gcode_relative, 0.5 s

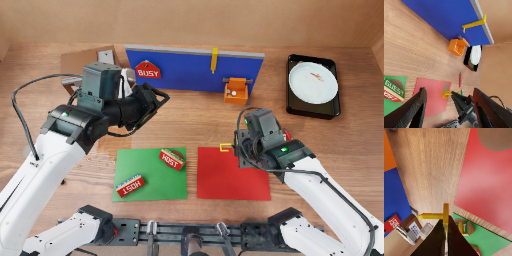R 241 -131 123, 45 30 -84, -87 -7 -49, 4. L 290 87 263, 53 -57 -62, 21 -63 75, 57. Camera -47 1 799, 45 0 -89, 1 -100 1

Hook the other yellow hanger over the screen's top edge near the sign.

T1 G91 G1 X43.1 Y57.3 Z41.8 A-19.8 B-30.0 C16.5 S0.0
T2 G91 G1 X26.0 Y-11.4 Z27.9 A-7.6 B35.1 C8.3 S57.8
